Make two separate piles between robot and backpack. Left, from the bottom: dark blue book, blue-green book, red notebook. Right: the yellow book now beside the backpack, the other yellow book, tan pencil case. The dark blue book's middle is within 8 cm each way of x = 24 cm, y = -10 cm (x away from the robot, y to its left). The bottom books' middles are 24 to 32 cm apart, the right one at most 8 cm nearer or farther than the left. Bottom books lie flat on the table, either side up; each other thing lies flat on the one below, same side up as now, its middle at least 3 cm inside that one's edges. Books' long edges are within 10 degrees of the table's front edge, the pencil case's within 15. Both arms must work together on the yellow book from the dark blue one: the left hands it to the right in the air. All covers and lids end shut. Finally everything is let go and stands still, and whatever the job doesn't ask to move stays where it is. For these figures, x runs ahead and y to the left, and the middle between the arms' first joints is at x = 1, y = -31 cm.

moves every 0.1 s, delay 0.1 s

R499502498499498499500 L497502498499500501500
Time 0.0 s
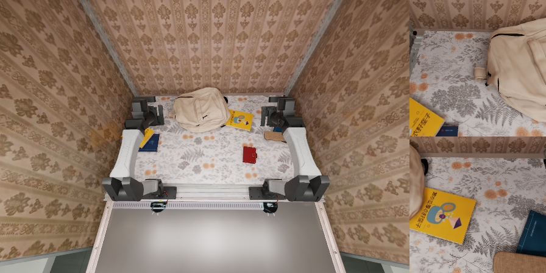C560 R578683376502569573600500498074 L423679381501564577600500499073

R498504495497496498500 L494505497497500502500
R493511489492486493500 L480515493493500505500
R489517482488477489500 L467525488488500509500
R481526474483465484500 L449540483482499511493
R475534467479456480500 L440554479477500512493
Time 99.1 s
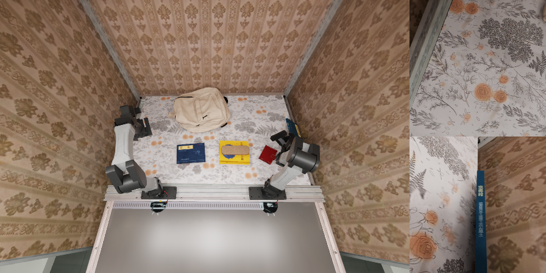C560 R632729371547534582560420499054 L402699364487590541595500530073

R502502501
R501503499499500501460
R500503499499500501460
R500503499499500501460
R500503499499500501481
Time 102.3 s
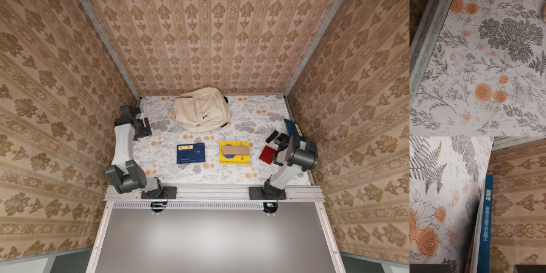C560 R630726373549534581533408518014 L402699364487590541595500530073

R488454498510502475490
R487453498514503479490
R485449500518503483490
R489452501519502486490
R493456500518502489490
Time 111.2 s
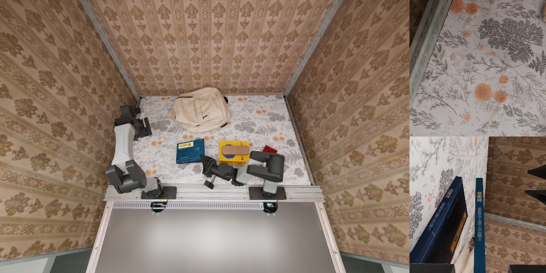C560 R484716342414523546474403500011 L402699364487590541595500530073

R505509499501501504490
R505508499501501503490
R504505499501501503490
R505502499501501502490
R506506499499501499516
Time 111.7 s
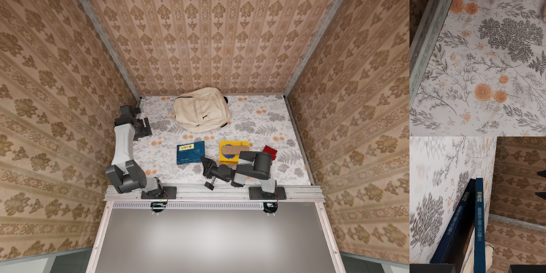C560 R484722342414523546474404500011 L402699364487590541595500530073

R506510498497501496516
R507517498493502492515
R508524498489502487500
R508526499485503484500
R506523500482503484500
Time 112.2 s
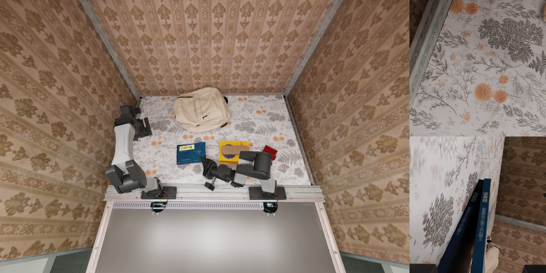C560 R485725342416529546469405503026 L402699364487590541595500530073

R504519501482503487506
R504519501482503488506
R509517500486504490507
R512511499489504493500
R517507495493503496500
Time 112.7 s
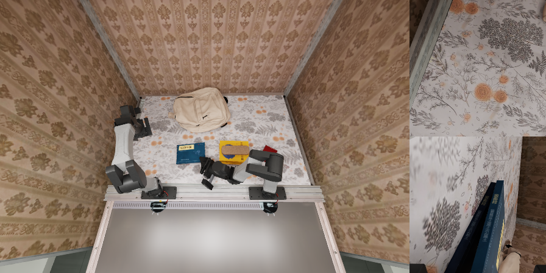C560 R483728342420543542460410517034 L402699364487590541595500530073

R520503493495503498500
R526506490495502497500
R531511488495502495500
R531507488495502494500
R529503488495502494500
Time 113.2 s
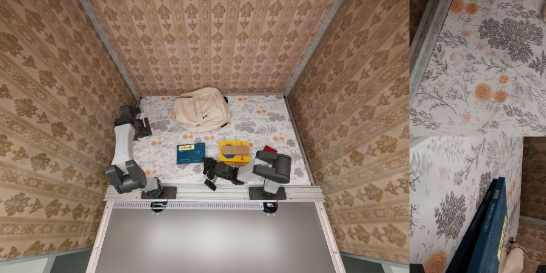C560 R489727341421544542460410520035 L402699364487590541595500530073

R522496490496502496500
R518495491496502497500
R517508492496502494500
R518519494495502492500
R518525495495502490500
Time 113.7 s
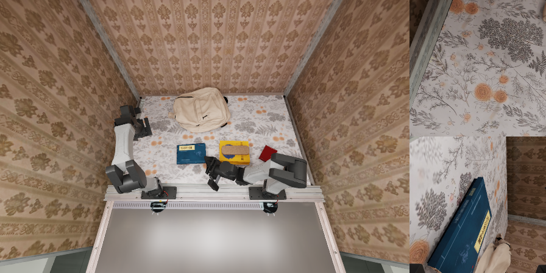C560 R490717339418539542466408518035 L402699364487590541595500530073

R518525495495502491500
R517523495495503491500
R517522496495503491500
R514519496496502493500
R510512498497502495500
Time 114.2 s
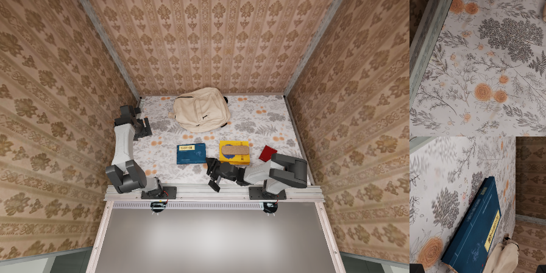C560 R493721338420544541461410521035 L402699364487590541595500530073

R506507499498501497500
hold
hold
R499498500
R499498500
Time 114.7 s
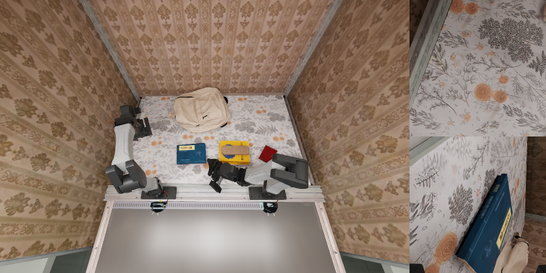C560 R495724337423548541458412523035 L402699364487590541595500530073

R498498500
R498498500
R498498500
R498498500
R498498500
R499498501
R505503501500501497500
R510507501499502494500
R522503502497507490500
R532498503495511488500
